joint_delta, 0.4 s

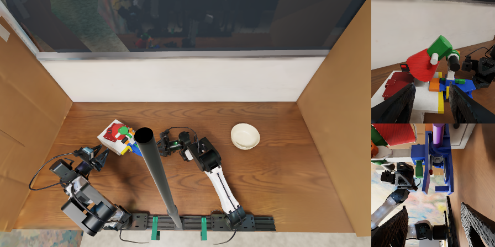R joints 31 146 76 76 -74 93, 346 148 92, -26 97 2, 2 3 -100, 65. L joints 54 79 34 9 82 36, 290 364 217, 86 -50 -9, -50 -87 0, 39. Camera -91 -44 1017, 55 2 -83, 1 -100 -1

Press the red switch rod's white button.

done
